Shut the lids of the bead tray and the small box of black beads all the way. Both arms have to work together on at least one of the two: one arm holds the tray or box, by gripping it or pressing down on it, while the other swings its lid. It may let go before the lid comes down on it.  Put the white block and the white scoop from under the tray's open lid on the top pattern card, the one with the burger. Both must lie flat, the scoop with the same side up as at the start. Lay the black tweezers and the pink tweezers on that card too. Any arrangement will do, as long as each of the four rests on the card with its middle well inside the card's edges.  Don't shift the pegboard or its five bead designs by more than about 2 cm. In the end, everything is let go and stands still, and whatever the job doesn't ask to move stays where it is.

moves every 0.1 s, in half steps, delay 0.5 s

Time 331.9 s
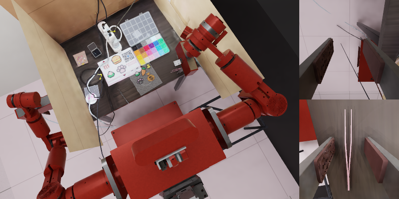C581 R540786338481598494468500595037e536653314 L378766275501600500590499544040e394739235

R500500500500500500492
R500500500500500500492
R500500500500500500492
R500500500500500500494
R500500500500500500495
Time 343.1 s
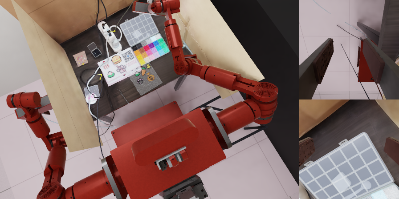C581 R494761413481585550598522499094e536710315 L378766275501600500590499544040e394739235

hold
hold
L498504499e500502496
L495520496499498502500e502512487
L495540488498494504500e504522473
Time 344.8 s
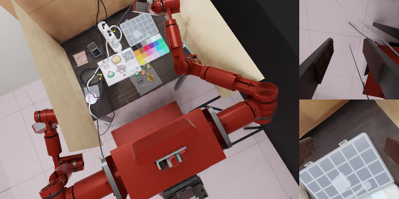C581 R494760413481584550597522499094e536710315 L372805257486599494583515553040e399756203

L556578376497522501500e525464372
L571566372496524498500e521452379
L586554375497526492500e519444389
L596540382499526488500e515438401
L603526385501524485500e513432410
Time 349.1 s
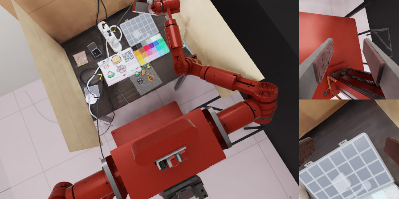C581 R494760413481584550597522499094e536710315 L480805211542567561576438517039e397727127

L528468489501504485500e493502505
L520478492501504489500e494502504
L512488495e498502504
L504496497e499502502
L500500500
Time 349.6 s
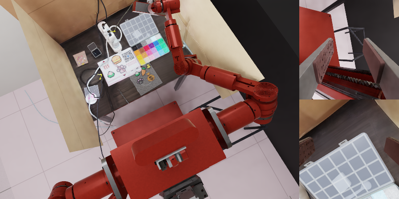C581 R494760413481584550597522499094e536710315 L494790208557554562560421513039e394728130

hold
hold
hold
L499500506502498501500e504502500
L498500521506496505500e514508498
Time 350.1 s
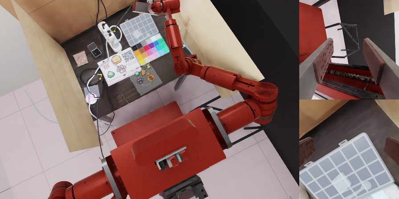C581 R494760413481584550597522499094e536710315 L499786206562549561555417511039e393728130

L496504545513494511500e528516498
L493506565517492515500e539524497
L489504581522490519500e552530499
L484502597524486523500e564534502
L478500609524484528500e574540507
L472496616524482532500e580542514
L467492622524480534500e589542523
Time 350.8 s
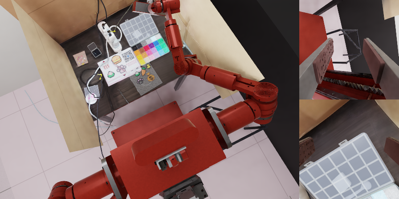C581 R494760413481584550597522499094e536710315 L498786213557548566559420507039e397731130

L462488624521480535500e594542530
L456484621518478536500e594538539
L454480618516478537500e595536547
L454476613511478537500e594530555
L451474605506480534500e589526559
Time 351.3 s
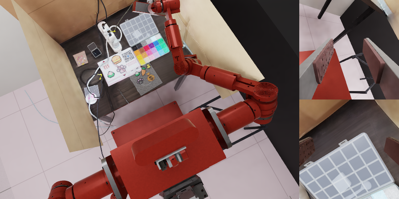C581 R494760413481584550597522499094e536710315 L492786241535543583578438500039e416740133

L452472599503480530500e583520563
L455472587500482527500e576514564
L459472576498484523500e569508560
L462474564497486519500e560502556
L469474554497488516500e549500551
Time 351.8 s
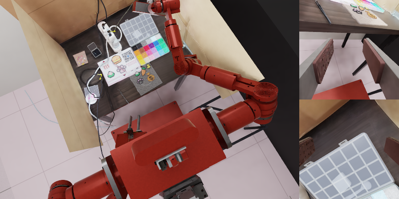C581 R494760413481584550597522499094e536710315 L480781273503537593595469509039e441750144

L477480542496490513500e539498543
L483486530496494509500e527498531
L489490517e514498516
L497496505e505500504
hold
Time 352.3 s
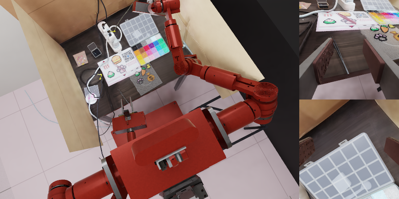C581 R494760413481584550597522499094e536710315 L468774293480536591597493524039e459752160

hold
hold
hold
L495528502494498499500e499502506
L484578506484496497500e503504517
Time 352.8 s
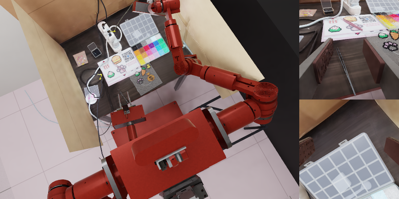C581 R494760413481584550597522499094e536710315 L465772299475537589596499527039e465752166

L482586505483498494500e505502518
L490540502491498496500e503500508
L497506501
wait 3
L500502500e498502499
L500506500e497502501
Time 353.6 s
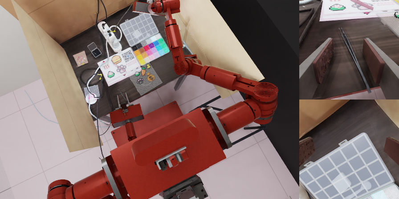C581 R494760413481584550597522499094e536710315 L462784300474546585595499530039e466753169

L500506500e498500499
Le498500499
hold
hold
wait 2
L500500500500500500495
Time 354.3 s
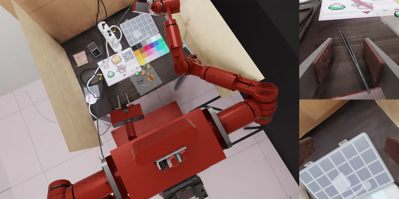C581 R494760413481584550597522499094e536710315 L462785300474547585595499530039e466753169

L500500500500500500495
L500500500500500500490
L500500500500500500490
L500500500500500500490
L500500500500500500490
L500500500500500500490
L500500500500500500490
L500500500500500500492
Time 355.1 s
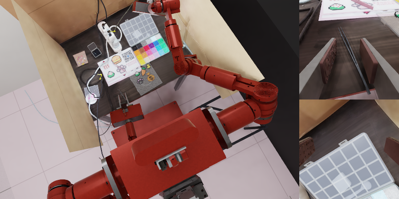C581 R494760413481584550597522499094e536710315 L462785300474547585595499530029e466753170

L500500500500500500494
L500500500500500500495
L500500500500500500495
hold
hold
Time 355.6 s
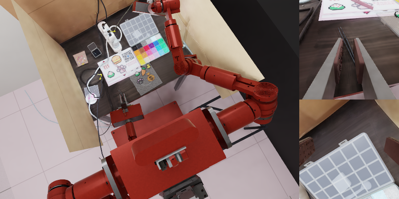C581 R494760413481584550597522499094e536710315 L462785300474547585595499530011e466753170

hold
hold
L500500500500500500505
hold
hold
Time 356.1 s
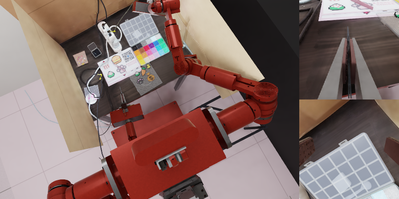C581 R494760413481584550597522499094e536710315 L462785300474546585595499530003e465753170

hold
L493492510e498504508
L475474532e494510530
L463454553499500502500e492514552
L466442561500504500500e493514564
L477442556501508498500e494510557
L491460538501506498500e496506540
L497484514e497502516
L498496504
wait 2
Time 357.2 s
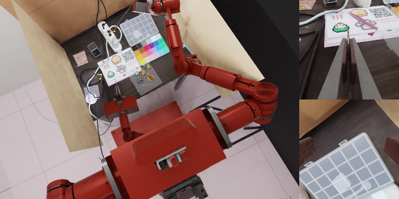C581 R494760413481584550597522499094e536710315 L456776311476547585596501527003e464756180

hold
L493514523e488506521
L469548576502498501500e460516567
L441572611502494501500e442516601
L439552593500492500500e453508588
L472520540e481502540
L495502506
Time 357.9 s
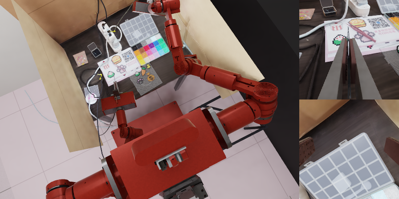C581 R494760413481584550597522499094e536710315 L454772315477547586597500526003e463756186

hold
hold
hold
L500500500500500500536
L500500500500500500536
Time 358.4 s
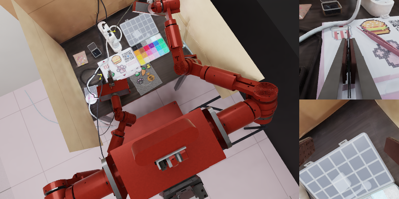C581 R494760413481584550597522499094e536710315 L444783333474546585595500530003e454759202

L500502500500500500521
hold
hold
hold
hold
hold
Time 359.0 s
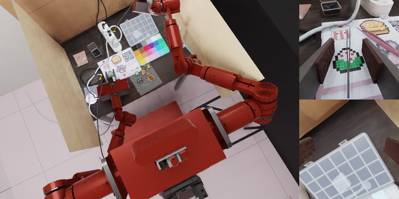C581 R494760413481584550597522499094e536710315 L444783333474546585595500530037e454759202

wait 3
L517486493504510502500e492506485
L555452474512530503500e477514451
L585430454517544502500e469516427
L573442455515536501500e474510440
L531474477507514499500e488504474
L506496496
hold
hold
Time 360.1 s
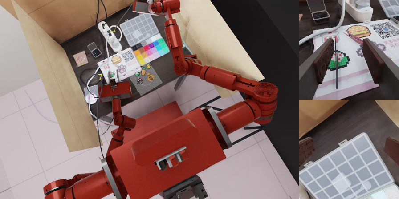C581 R494760413481584550597522499094e536710315 L453776330486541590599500515038e451760197

hold
L504500506e500500504
L517500528506502501500e500500522
L536500553510506503500e498498541
L555502569513510502500e499496557
L570504576514514503500e496492567
L580512573513520502500e497490570
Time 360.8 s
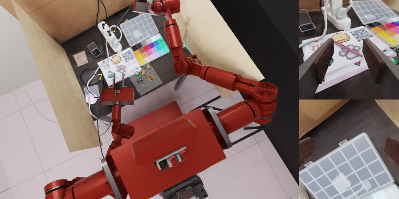C581 R494760413481584550597522499094e536710315 L459770325497536593600500503038e448762191

L586518564507522499500e497486570
L579524548503520499500e499484562
L566522534502518501500e500486547
L538514518500512500500e499490529
L513504506e499496511
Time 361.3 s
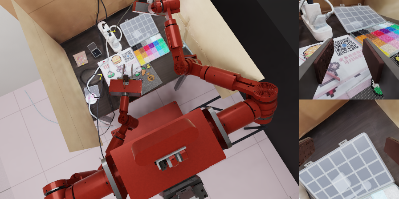C581 R494760413481584550597522499094e536710315 L474773341505527596600500494038e448760203

L501500503
hold
hold
hold
hold
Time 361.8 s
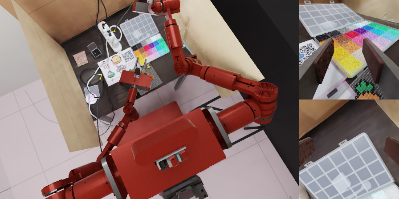C581 R494760413481584550597522499094e536710315 L490778350520525595598500479038e447757215

L500508500e501500503
L501524503e499498506
L504536502e498496508
L504530500499500502500e499498506
L503512499e500498504
L501504498
hold
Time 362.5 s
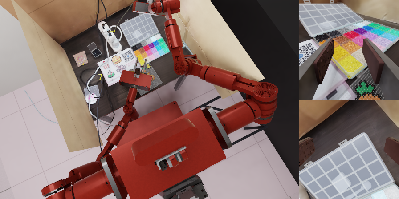C581 R494760413481584550597522499094e536710315 L490780351520525595598499480038e447757216

hold
hold
hold
R502508505e499498502
R506530519503502499500e500496504
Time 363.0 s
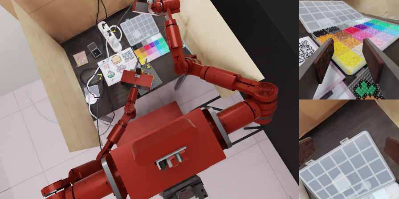C581 R494760413481584550597522499094e536710315 L491782352520524595598500479038e447757217

R510552529e501492507
R507566530504502502500e499488511
R498564526505502503500e500490509
R488552516505500503500e500488509
R489530508e501492507
R495510502e501496503
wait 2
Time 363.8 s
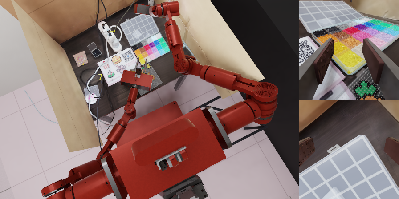C581 R495773419482583552597523497094e536709316 L491782352520524595598500479038e447757217

hold
hold
R504502495498498499500e500500500
R512506488493498496500e500498500
R513510486493498496500e499496502
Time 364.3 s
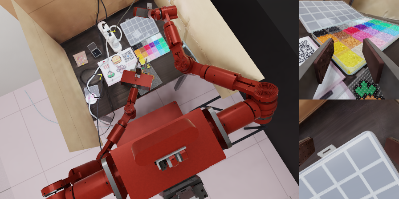C581 R493779420481582554597524498094e536708318 L491782352520524595598500479038e447757217

R506506492e498498499
hold
hold
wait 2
R504488493495498497500e500490504
R512460475486494489500e496470509
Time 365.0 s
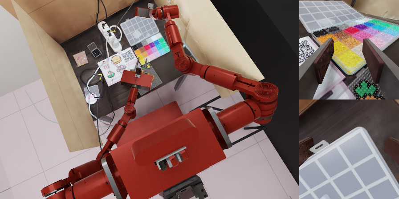C581 R495779418481584551597523498094e536707318 L491782352520524595598500479038e447757217

R524438460481490484500e493458510
R520448463482490487500e493466505
R508478484492496494500e497480505
R502496496
hold
hold
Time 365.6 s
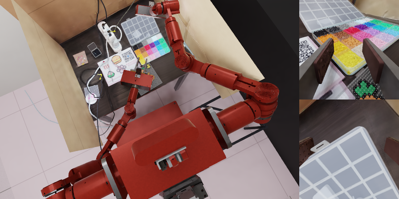C581 R498773416484588545598518498094e536704319 L491782352520524595598500479038e447757217

hold
hold
R503490488496498498500e496494498
R512464466486496493500e495478502
R518446449478494489500e495462506
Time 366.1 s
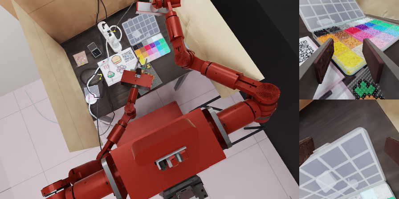C581 R499768413487591540599514500094e535700320 L491782352520524595598500479038e447757217

R515454456483494494500e495470502
R505480480494498499500e496490498
R501494498
hold
hold
hold
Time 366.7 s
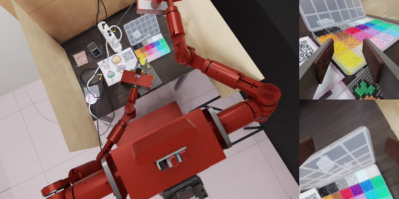C581 R502760405491595530600509502094e534695321 L491782352520524595598500479038e447757217

R501498498498506499500e502500501
R504496487495518502500e500504500
R509494473491530505500e497510492
R510492461487540505500e499514493
R509488453487546505500e499514493
R509488453488546503500e499516493
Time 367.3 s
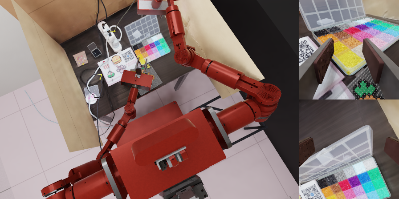C581 R502759403491596527600509502094e534695321 L491782352520524595598500479038e447757217

R508490457488540501500e501512494
R504490464490532502500e500510496
R502494477495520502500e500508496
R502498492500508500500e499504497
hold
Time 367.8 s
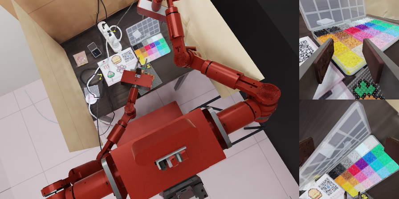C581 R505757393496598519594511467094e534698319 L491782352520524595598500479038e447757217

hold
hold
hold
R502500501500498500500e502500501
R509502500501490498500e503510499
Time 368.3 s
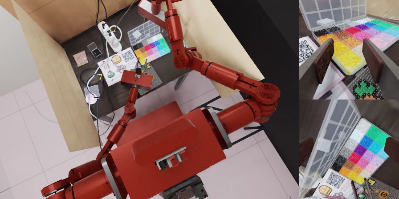C581 R506756386498599514585509449094e534701318 L491782352520524595598500479038e447757217

R518508495502482496500e504524493
R526512493503474495500e503536488
R530512488503468495500e505544485
R533512483504464495500e508548479
R531512477505460494500e510552476
R528512474505458494500e510550476
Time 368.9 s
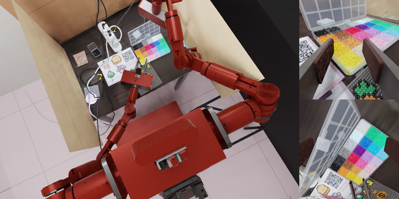C581 R507756386498599515588509453094e534702318 L491782352520524595598500479038e447757217

R525510472505458494500e510548474
R520508472504462495500e510542476
R515504474506468496500e509534478
R511504478504476497500e507528481
R506504487501484498500e504514491
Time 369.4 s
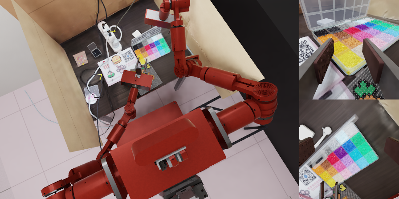C581 R515758382498598518599505485094e536714313 L491782352520524595598500479038e447757217

R502500496503494499500e502506496
hold
hold
hold
hold
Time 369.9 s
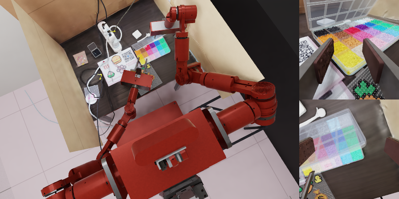C581 R520760376496598522599501515094e538723308 L491782352520524595598500479038e447757217

L497494501e504500497
L496476500e503502495
L496466498e502502492
L499474497e501502494
L501488498e501500498
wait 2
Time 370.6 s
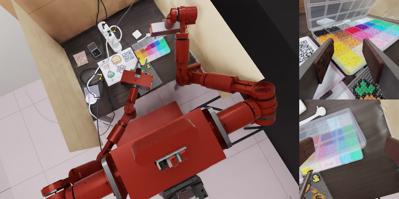C581 R520760376496597523599500517094e539724307 L490781351520525595598500479038e448757217

hold
hold
L495496496502498501500e503502495
L483488485503494504500e506506478
L466480470501488503500e509510460
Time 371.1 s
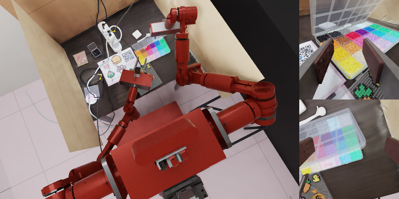C581 R520760376496597523599500517094e539724307 L490778351520525595598499479038e448757215

L450476451499482502500e510512443
L439476434496478500500e513512428
L432484420491478500500e515510418
L429492408487478498500e518504413
L434498403484482497500e516500417
L445506404480486495500e515496423
L456508416483488494500e514492435
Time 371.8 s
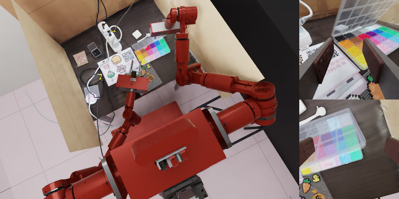C581 R520760376496597523599500517094e539724307 L481772343509525596600501490038e450759206

L468508433487492496500e511492450
L483506458490496497500e506494470
L494504484e503498490
hold
hold
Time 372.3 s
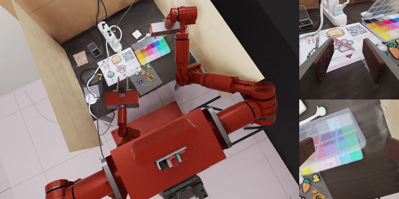C581 R520760376496597523599500517094e539724307 L463771319493538592600500507038e454760185

hold
hold
R501514498502496501500e504510493
R505544494506486501500e514540471
R511574486513476500500e528570442
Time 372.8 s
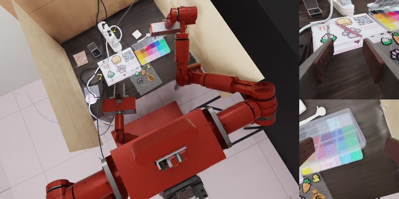C581 R520760376496597523599500517094e539725306 L460772312491543590599498510038e455759179

R515588474518472500500e539584419
R515582465520470501500e542578409
R516564463518474500500e539562415
R510538474510484498500e527534444
R503516488503494499500e511512478
R502504496
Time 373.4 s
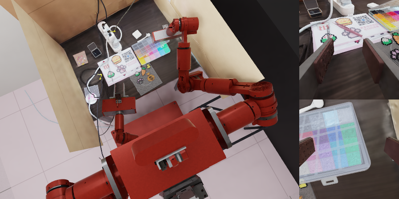C581 R521771374492595529596499529094e543733299 L460772312491543590599498510038e455759179

hold
hold
hold
hold
R494470508499494497500e489486522
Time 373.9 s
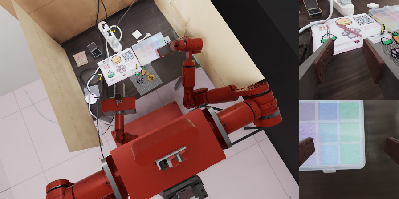C581 R523781369486591539590495543094e550745284 L460772312491543590599498510038e455759179

R484412523498486495500e469458563
R484398528500486496500e467450568
R492444516503494499500e484474532
R498488504
hold
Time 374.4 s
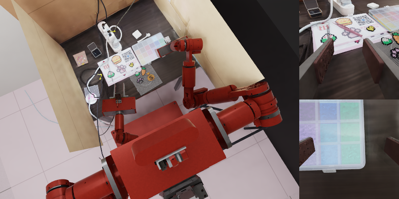C581 R523780368487592538589495545094e549744285 L460772312491543590599498510038e455759179

hold
hold
R502500501500500500460
R500500500500500500460
R499500502500500500460
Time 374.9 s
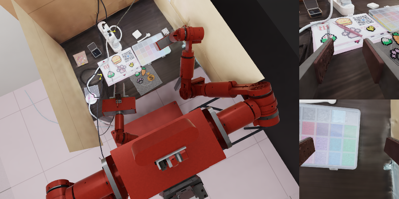C581 R521766372486592537586493551094e545738295 L460772312491543590599498510038e455759179

R500500500500500500476
R500500500500500500489
hold
hold
hold
hold
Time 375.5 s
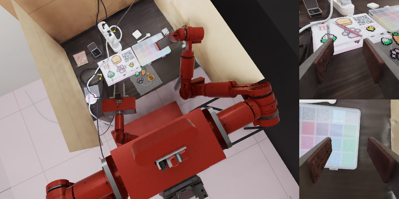C581 R521766372486592537585493551043e545738295 L460772312491543590599498510038e455759179

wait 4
R496498500e499498502
R485498499499500502500e498496504
R468498498497502505500e497494505
R452494499496504507500e495490511
R440492495496504509500e494488513
R430490493495504511500e493486514
R422492486493504510500e492482516
